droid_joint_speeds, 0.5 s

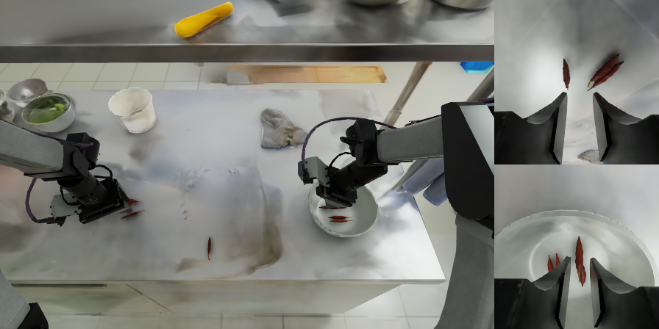R joints 6 128 72 -28 -27 -81, 379 -215 50, 4 46 -89, 100 -4 2, 21. L joints 10 120 54 -20 0 -109, 337 326 41, 7 1 -100, 87 49 7, 28. Camera 23 -28 700, 58 4 -82, 7 -100 -1

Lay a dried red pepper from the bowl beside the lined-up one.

[0.00, 0.04, 0.00, 0.02, 0.00, -0.01, 0.75, 0.00, 0.07, 0.03, -0.01, -0.01, -0.01, 0.66]
